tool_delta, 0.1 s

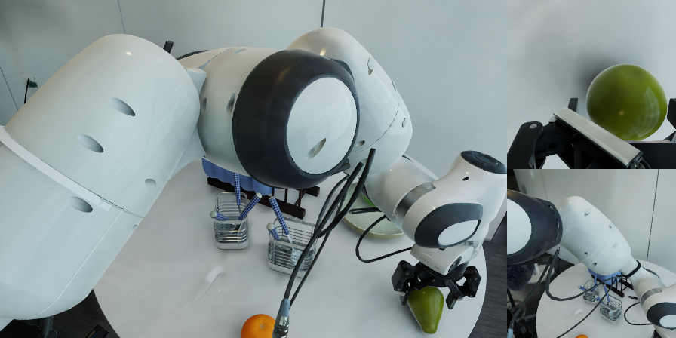R 350 679 450, -1 100 -4, 99 0 -10, 87. Camera 710, 0 60 80, 100 0 0

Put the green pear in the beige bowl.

R507502501500505501501
